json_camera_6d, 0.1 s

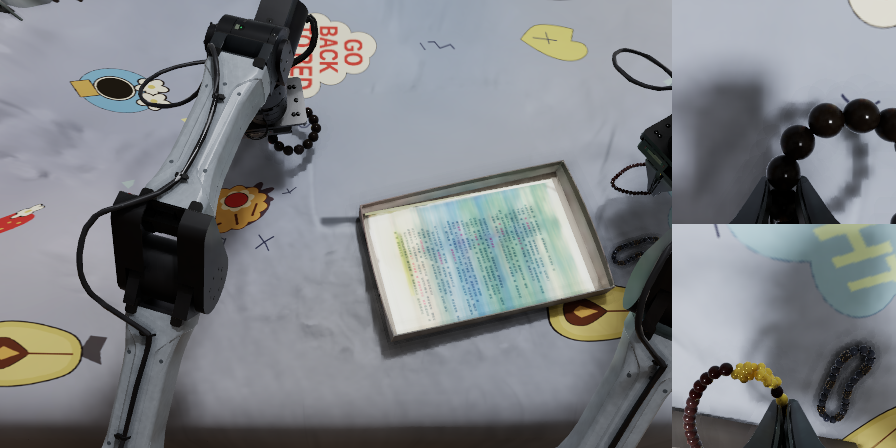R 425 -50 868, -1 44 90, 51 78 -37, 5. L -97 -139 944, -6 20 98, 99 -14 8, 14. Camera 873, 0 -43 -91
{"right": {"position": [0.425, -0.050, 0.868], "rotation": [0.859, -0.455, 0.233, 0.511, 0.775, -0.371], "gripper": 0.005}, "left": {"position": [-0.097, -0.139, 0.944], "rotation": [-0.155, -0.970, 0.188, 0.986, -0.141, 0.084], "gripper": 0.014}}

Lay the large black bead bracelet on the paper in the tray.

{"right": {"position": [0.425, -0.052, 0.867], "rotation": [0.859, -0.458, 0.230, 0.512, 0.775, -0.370], "gripper": 0.000}, "left": {"position": [-0.095, -0.152, 0.924], "rotation": [-0.158, -0.977, 0.141, 0.987, -0.150, 0.065], "gripper": 0.000}}
